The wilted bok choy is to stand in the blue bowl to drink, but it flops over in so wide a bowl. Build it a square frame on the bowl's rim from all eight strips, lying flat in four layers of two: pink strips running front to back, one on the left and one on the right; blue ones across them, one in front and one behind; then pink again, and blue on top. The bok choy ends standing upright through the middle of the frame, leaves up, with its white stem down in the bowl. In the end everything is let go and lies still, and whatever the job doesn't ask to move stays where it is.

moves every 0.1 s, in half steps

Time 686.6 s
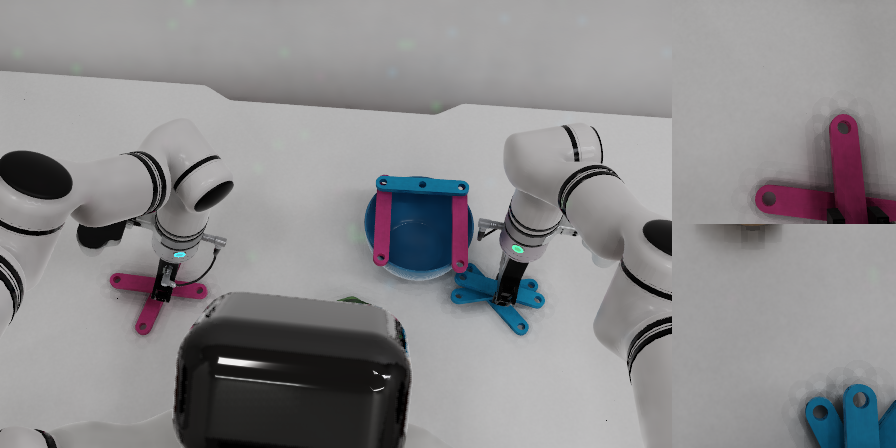C562 R554761359500600500478500402022e562652313 L440763360474597504514500599021e436648326

R502502498500500500489 L502502498500500500489
R502492498 L502492498
R502480498 L502482498
R511468491 L496468502
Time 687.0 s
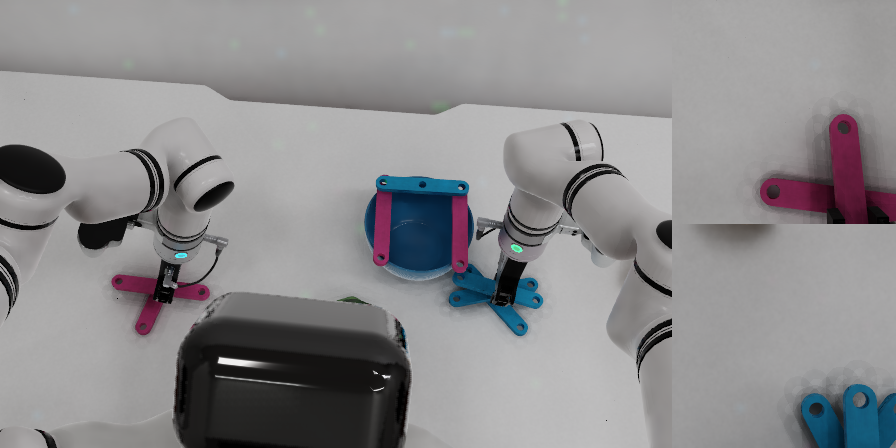C562 R552759358499600500478500402022e566651313 L441761359475597504514500599021e434646327

R520460480 L495462507
R528458473 L495458507
R530458475 L496456504
R521474486 L496472504
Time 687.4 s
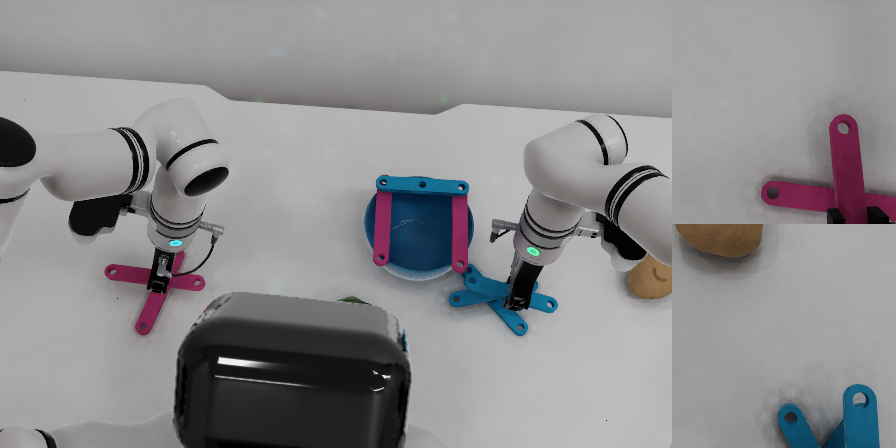C562 R556751353499600500479500402022e578648310 L440754359474597504514500599021e430641329

R514492497 L497490506
R504498502
hold
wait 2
R500480502
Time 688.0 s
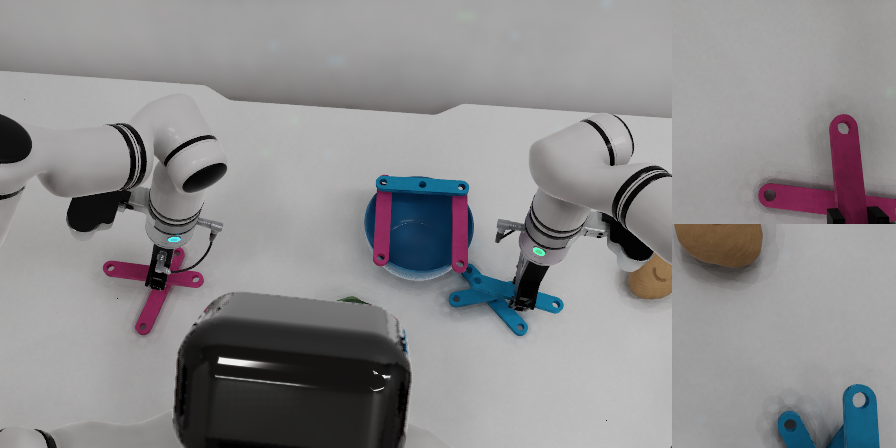C562 R557751353499600500478500402022e579648309 L440753360474597504514500599021e430640330

R498462502
R485444510502496500490
R471434515502492498490
R452448523504490498490
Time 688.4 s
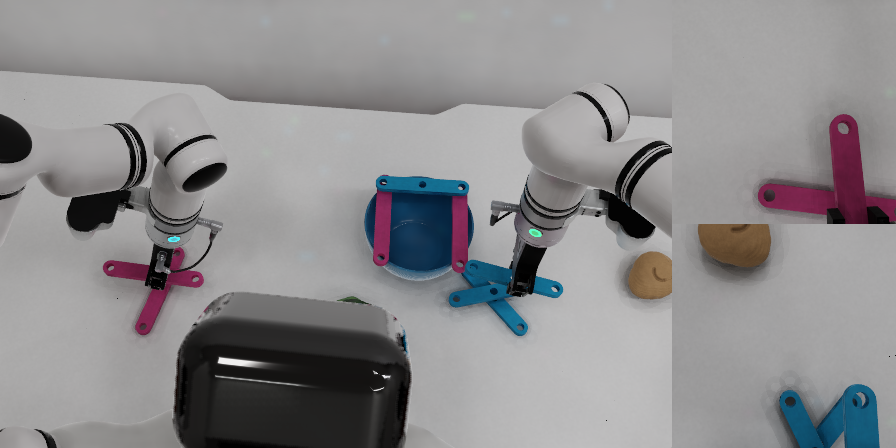C562 R554741354501600500481500402022e580643311 L440753360474597504514500599021e430640330

R438466528504490500490
R450482519502492500490
R447492517502494500490
R438496520502492500490
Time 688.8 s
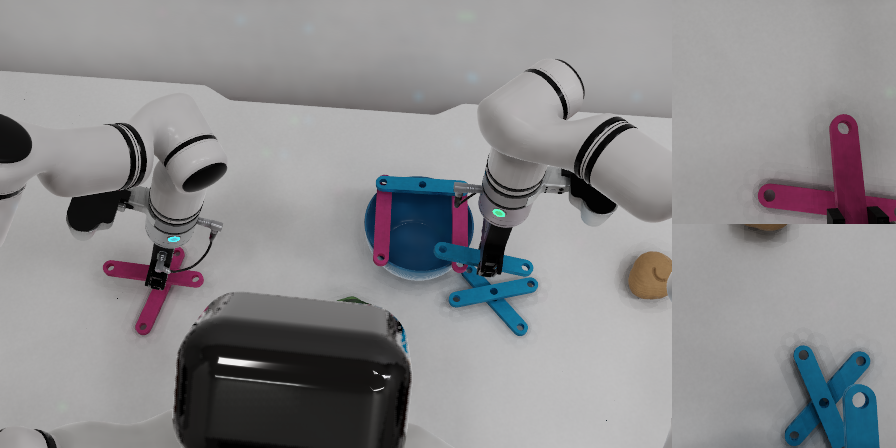C562 R543736359502600502487503401022e572641316 L440753360474597504514500599021e430640330

R445498517502492500490
R451500517502494500490
R455504516502494498490
R455502514502494500490
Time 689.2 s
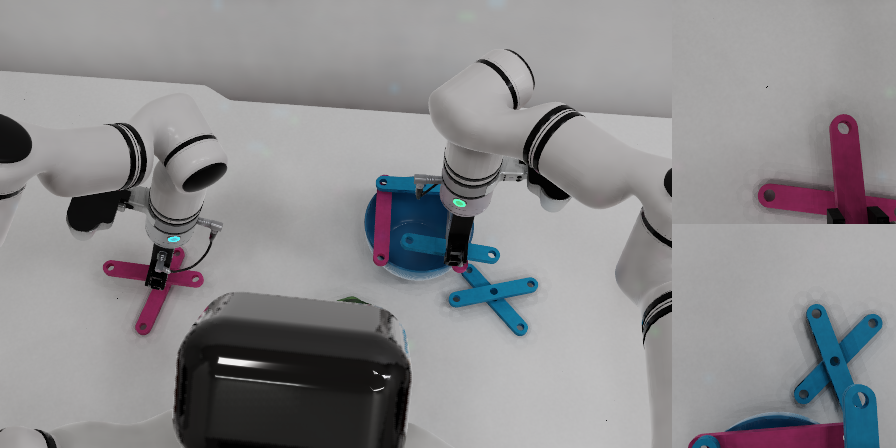C562 R534736362502600503490504401022e563641319 L440753360474597504514500599021e430640330

R463502512
R479502508502498500490
R480506504
R484510504
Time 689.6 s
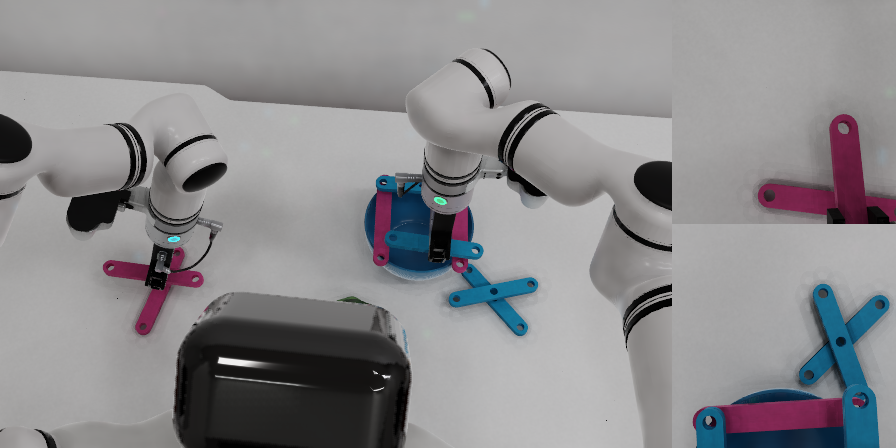C562 R529737363503600504492505400022e558641320 L440753360474597504514500599021e430640330

R486512505
R486512505500498500490
R486510503
R484510504
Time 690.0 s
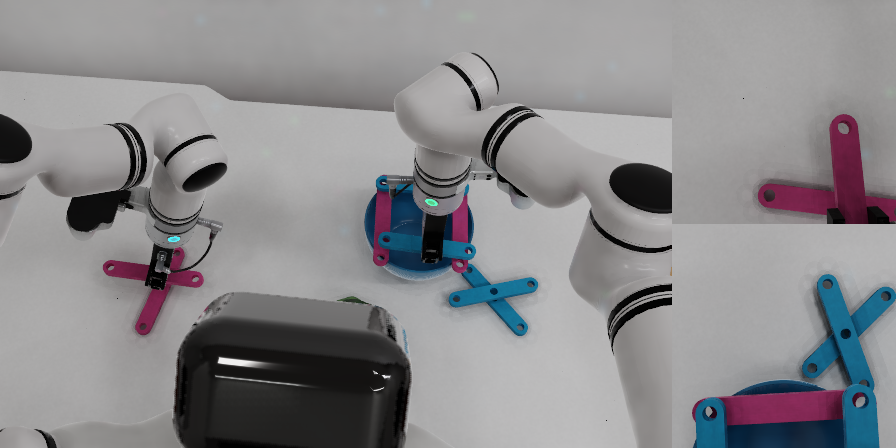C562 R527740364503600504493505400022e554642320 L440753360474597504514500599021e430640330

R486508503502498500490
R488504501
R496502500
hold
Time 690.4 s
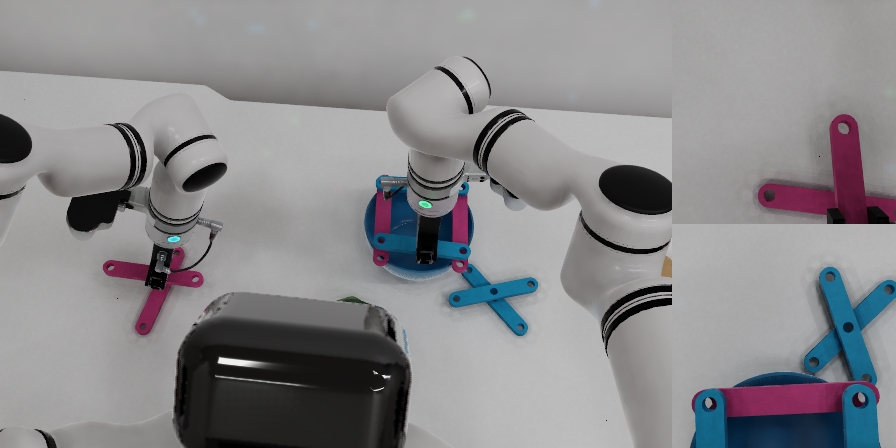C562 R526741365503600505493505400022e552642320 L440753360474597504514500599021e430640330

hold
R498506500
R498510498
R500510496
R500510498
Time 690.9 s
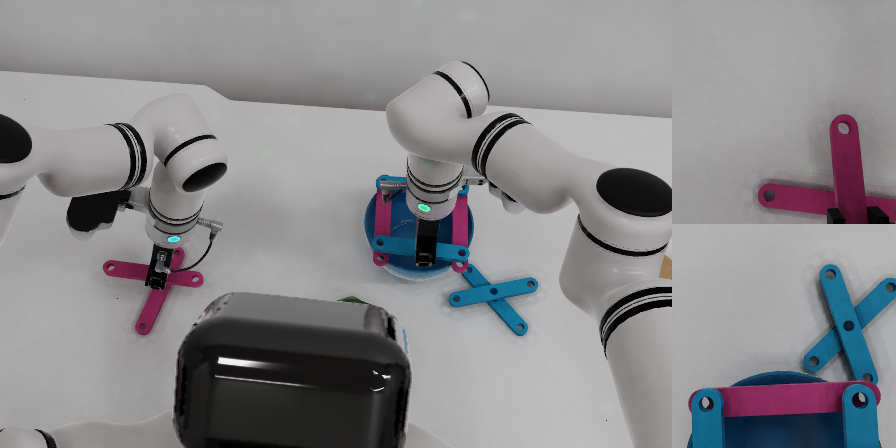C562 R526742364503600505494505400021e552643319 L440753360474597504514500599021e430640330

R500506500500500500514
R500502500498500500513
R500500500500500500510
R494500499
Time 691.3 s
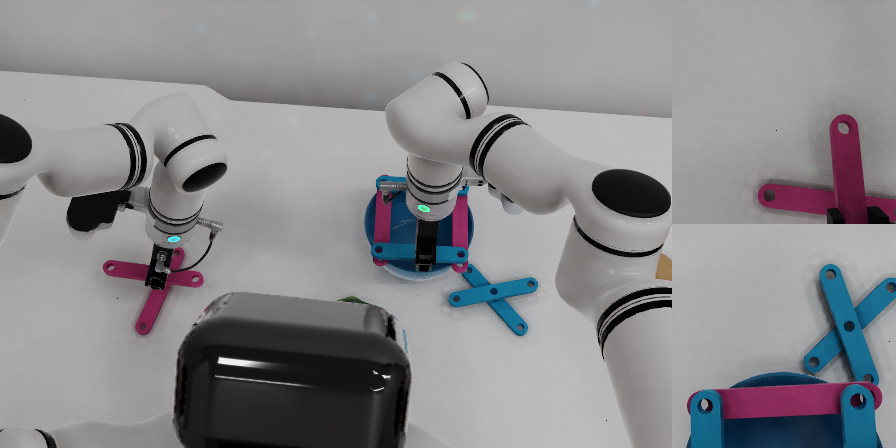C562 R526743364503600505494505400033e551643319 L440753360474597504514500599021e430640330

hold
hold
hold
R504480500500498500500 L518492502500508500490
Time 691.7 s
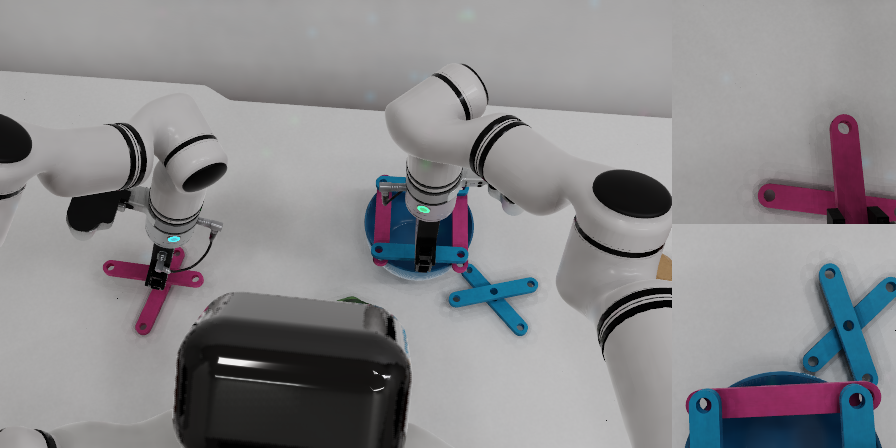C562 R526742364503600505494505400033e553643319 L440752360474597504515500599021e430640330

R508460497 L539482506502514498490
R535462489498494502500 L555482509502522496490
R556472480496490504500 L557484511502528496490
R564482480496492504500 L551488509502524498490
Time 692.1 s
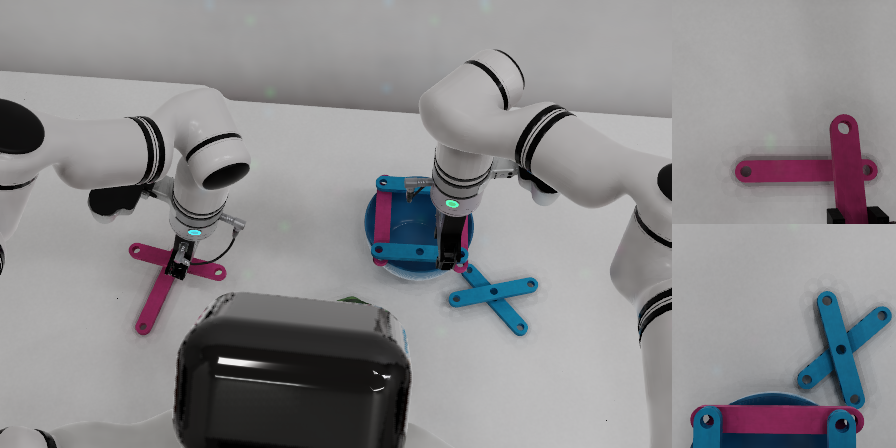C562 R533736362501600504500504400033e564640319 L450749363477597509530498595021e433637331

R562490480497490506500 L549492505502524498490
R566496476497488506500 L547492506504524496490
R574498475497488506500 L547490506504524496490
R545498486498494504500 L528494503502516498490
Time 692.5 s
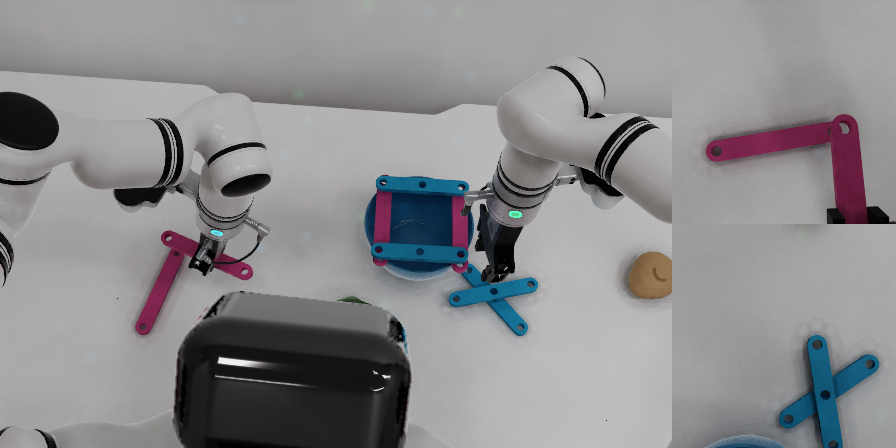C562 R546735357497600501510502401033e578640314 L458747364481597514544495590021e436636331

R545498486498496504505 L529494507502518498490
R552498479497488508505 L539492506502524498490
R566500478497490506500 L543492506502524498490
R562498478498492504500 L549492505502530496490
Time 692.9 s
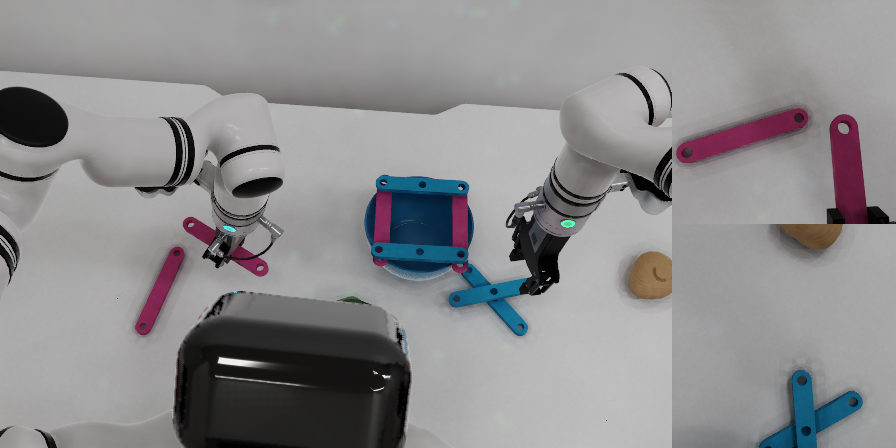C562 R556735353493600499519500402038e586639309 L465745366484597518558494581021e438634331

R560498476498492504500 L557490507503536494490
R541500484 L559486508505536493490
R514500495 L555484511506536495490
R494498501 L555486511504538496490
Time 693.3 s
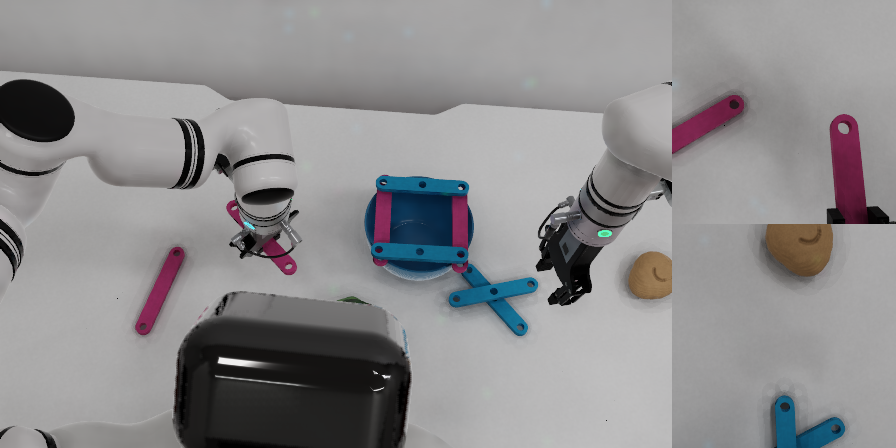C562 R563735350492600498521500402038e591639305 L476742368494597524578489562021e440633332

R496498502 L557486511504538496490
R496498502 L557486511504536496490
L559486508503536494490
L561488508503534494490
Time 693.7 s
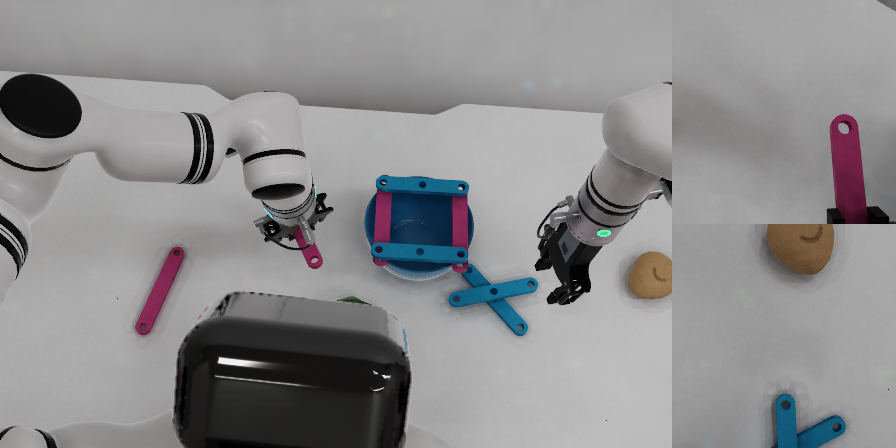C562 R563735350492600498521500402038e591639305 L488739370504596527591486538021e442631332

L561486508504534496490
L565486510503536494490
L569486509503536494490
L561488508504530496490
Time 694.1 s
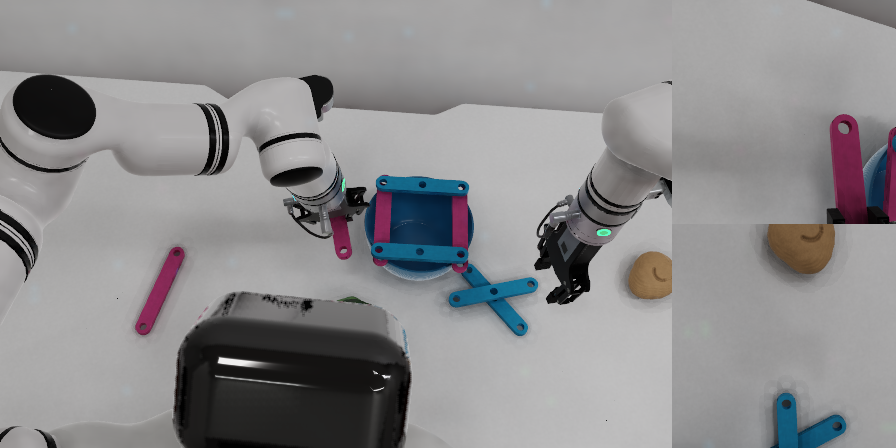C562 R563735350492600498521500402038e591639306 L500736373514595528598482513021e445631331

L555490505502522496490
L545494504502518496490
L536496502502514498490
L528504499500510498490
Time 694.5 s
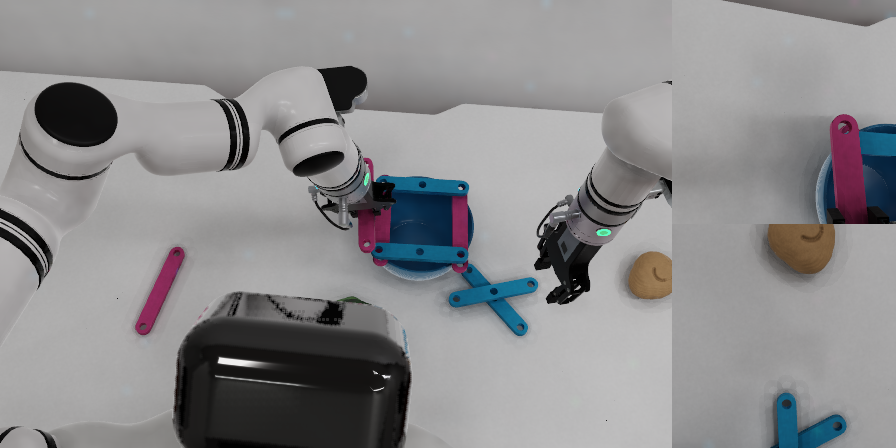C562 R563735350491600498521500402038e591639306 L508734375519594527598481500021e449632330

L524510500500508498490
L518512498
L518510498500504498490
L518508498500506498490
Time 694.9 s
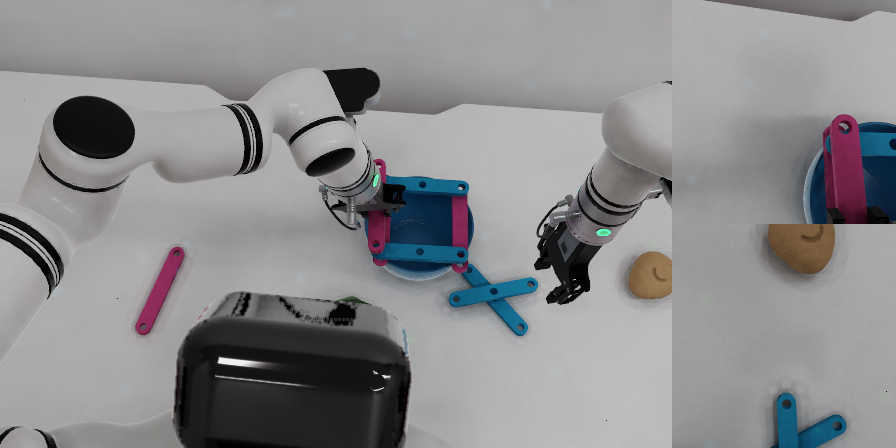C562 R563735350491600498521500402038e591639306 L511736375521594526598480496021e452634329

L516508498500504498490
L516508498500504498490
L512506497
L508502497
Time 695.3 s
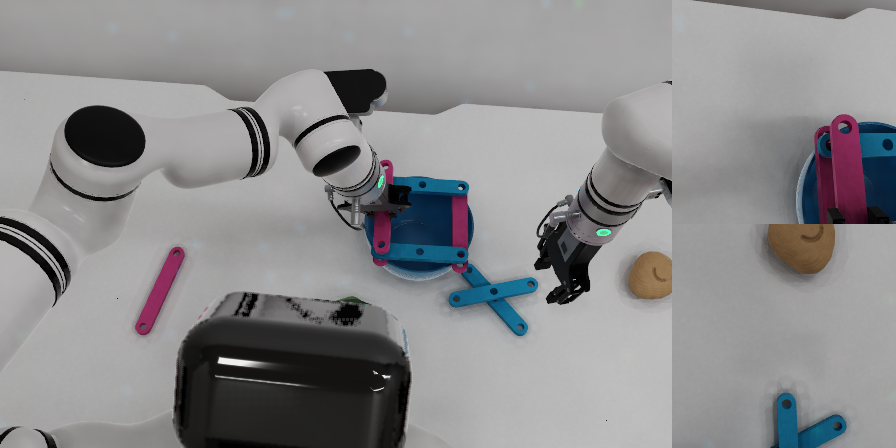C562 R563735350491600498521500402038e591639306 L513737375522594526598479494021e453636328

L506502495
L504502496
L504502496
L502502498
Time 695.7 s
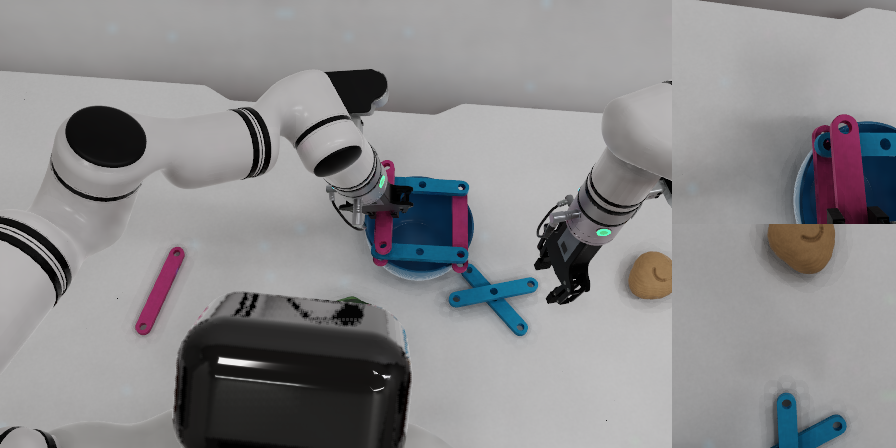C562 R563735350491600498521500402038e591639306 L514737375522594526598479494021e454636328

hold
hold
hold
L498508498
L496514498
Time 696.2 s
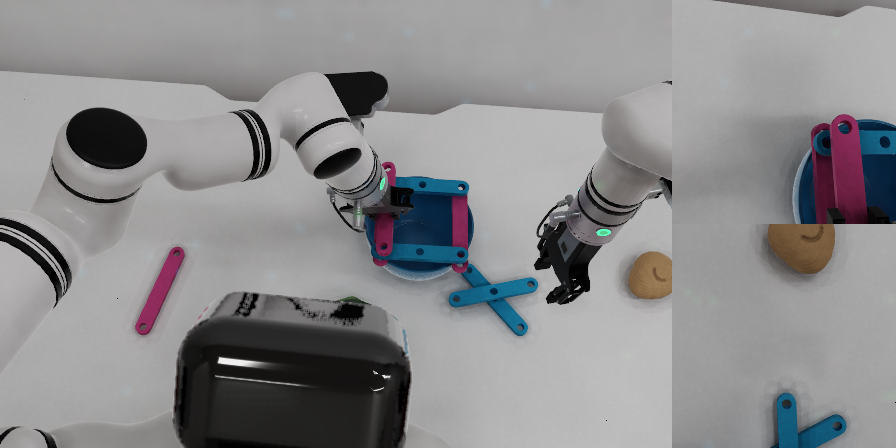C562 R563735350491600498521500402038e591639306 L514738375522594526597479493021e454636328

L496514500
L498512502
L498506500500500502514
L500502498500500500513
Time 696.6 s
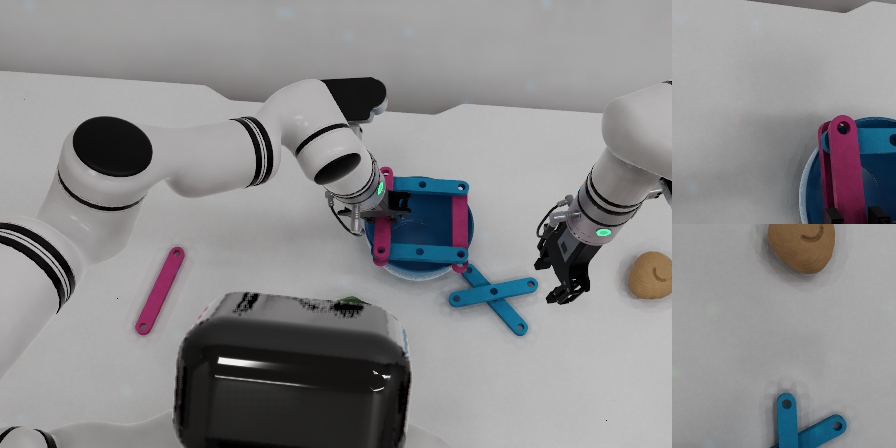C562 R563735350491600498521500402038e591639306 L513740375522594526598479493027e454638327

L500500500500500500510
hold
hold
hold
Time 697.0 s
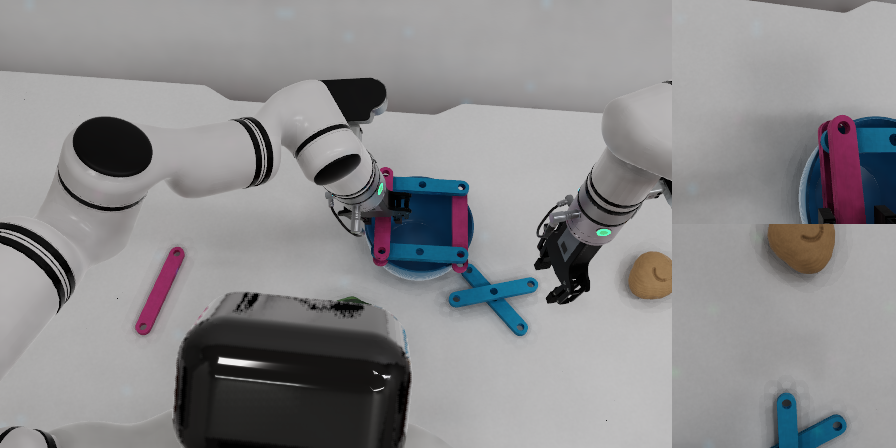C562 R563735350491600498521500402038e591639306 L513740375522594526598479493032e454637327

hold
L496480500
L492460499
L463470496504504502500
L437490490506504503500
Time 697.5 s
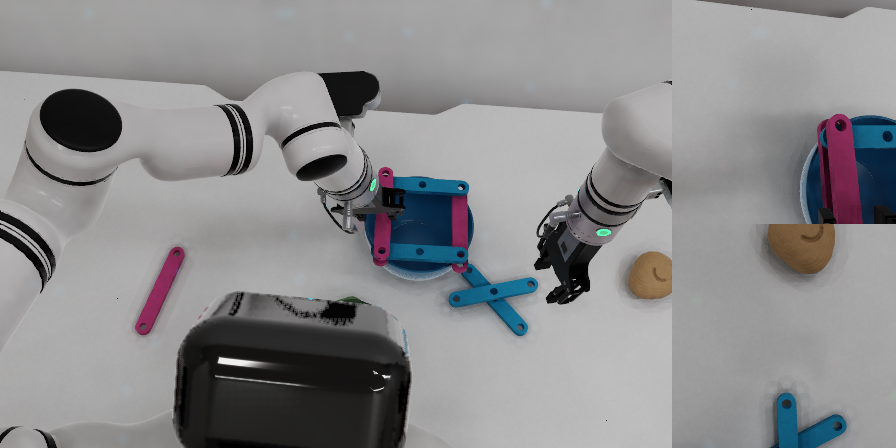C562 R563735350491600498521500402038e591639306 L509735373522594527598480492032e448633330

L437500488504504504500
L441506490506506503500
L436516486506506503500
L430520481506506503500
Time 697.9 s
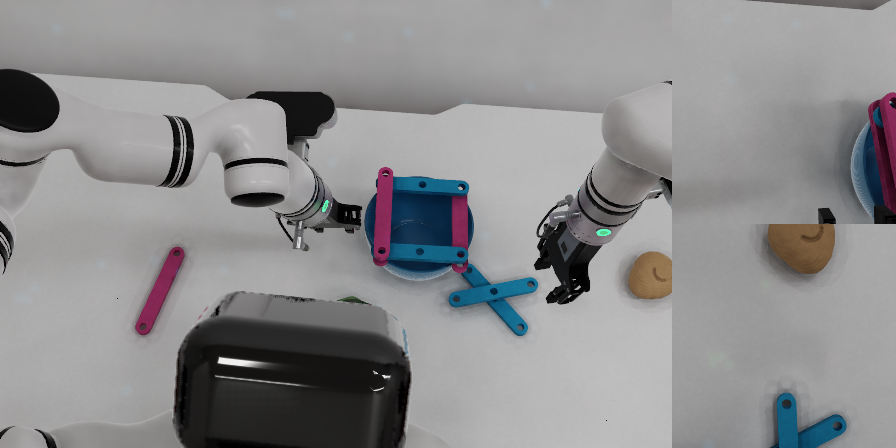C562 R562735350491600498521500402038e591639306 L496738370520593530598483488032e436631332

L432520482508506503500
L430520481507506505500
L432520480507506505500
L430520483509506505500
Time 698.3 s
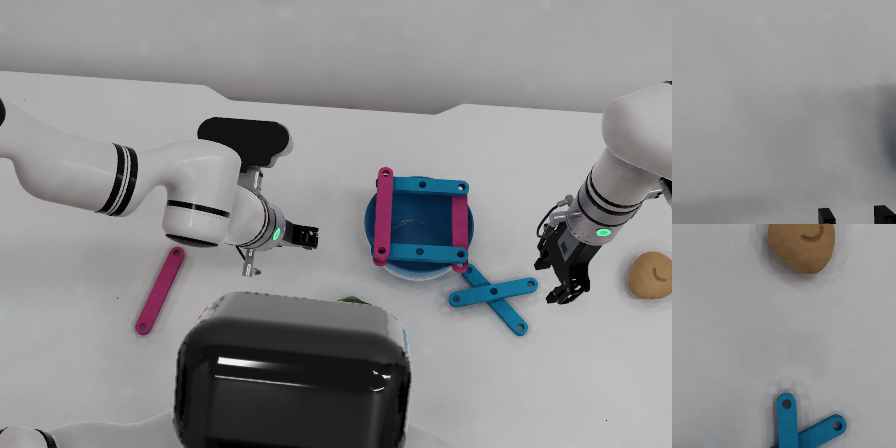C562 R562735350491600498521500402038e591639306 L483742366519592535598486483032e425632332

L428524481509506505500
L428524479507506505500
L428522479507506505505
L428522481507506505506
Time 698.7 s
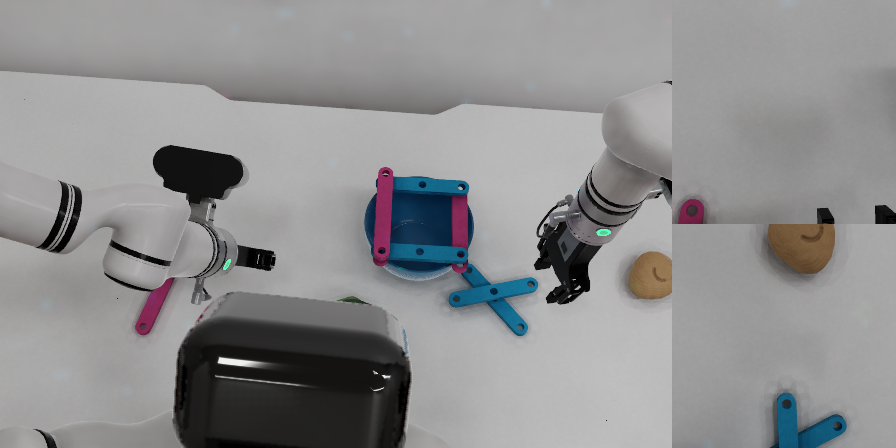C562 R562735350491600498521500402038e591639306 L469746362518590539597491477035e414636328

L428522479507504505500
L428522479506504503500
L428524479506504503500
L426524479507504505500e437528448
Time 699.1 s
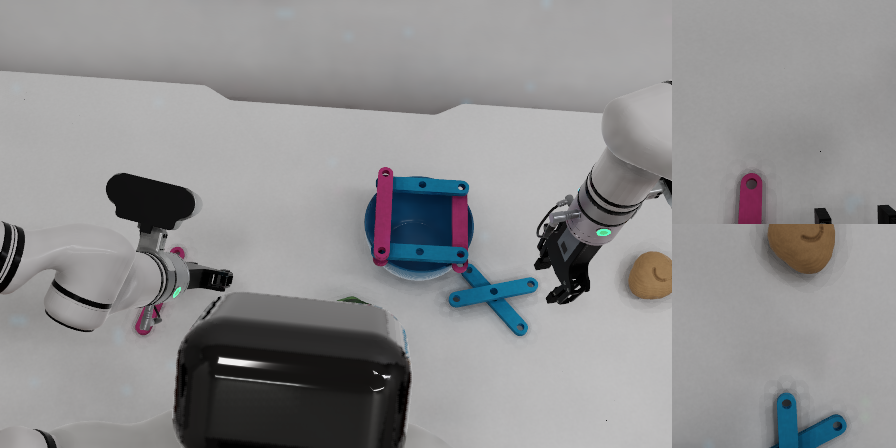C562 R562735350491600498521500402038e591639306 L457750359517589543596495474038e404639322

L431522477505504506500e438528442
L438520478504500502500
L450516483504502502500
L460514486
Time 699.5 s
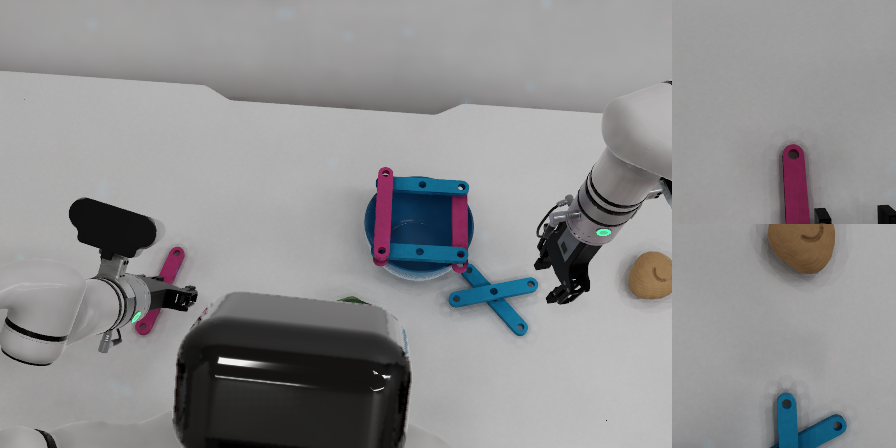C562 R562735350491600498521500402038e591639306 L445754355516587546595499469038e392645310

L465512489
L469510491500498502500
L475508494e479524448
L481508492e483520453
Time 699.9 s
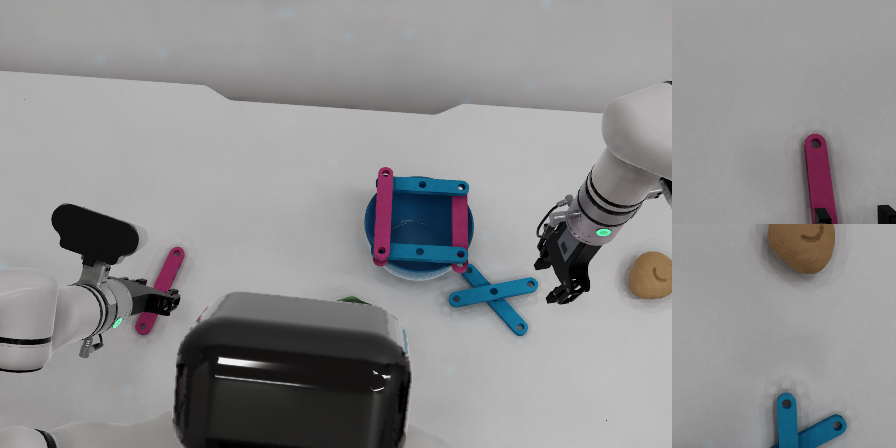C562 R562735350491600498521500402038e591639306 L440755355515587547595501468038e388649301

L485510487500498498500
L487506491
L485504495
L484504498e493512467
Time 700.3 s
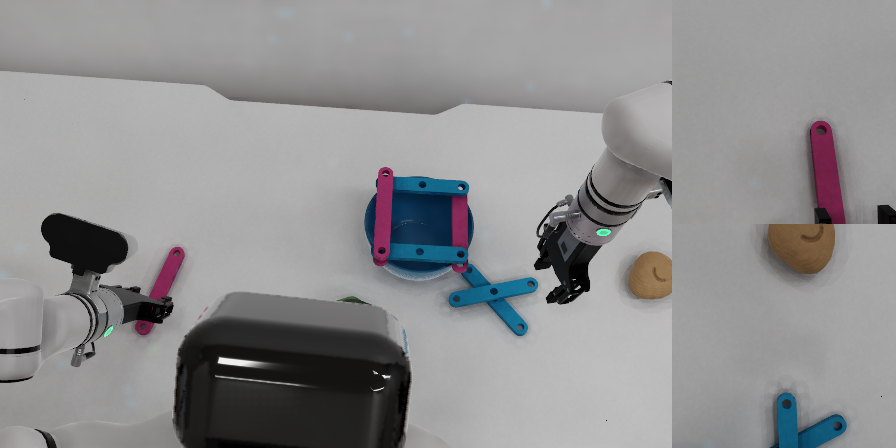C562 R562735350491600498521500402038e591639306 L437756353516587547595500468038e386650296

L488504499e495512472
L497506492
L504502496
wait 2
L508512517
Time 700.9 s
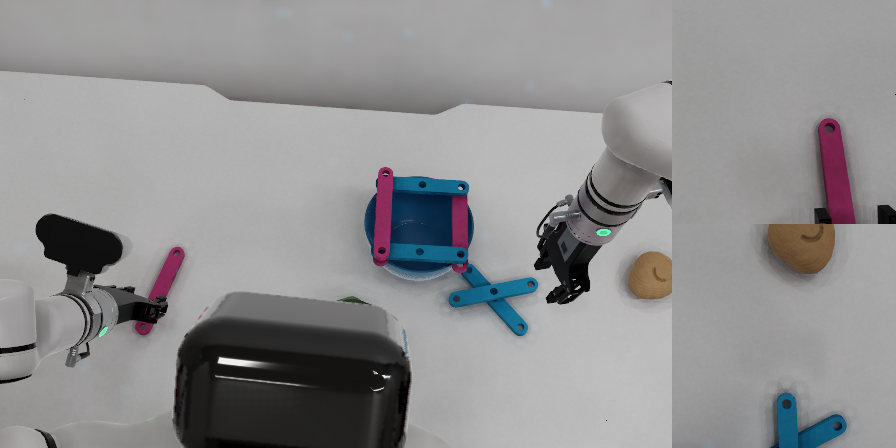C562 R562735350491600498521500402038e591639306 L436757354515587547595500470038e386652293

L514522537
L516526541e529530511
L515530533e530534499
L509530513
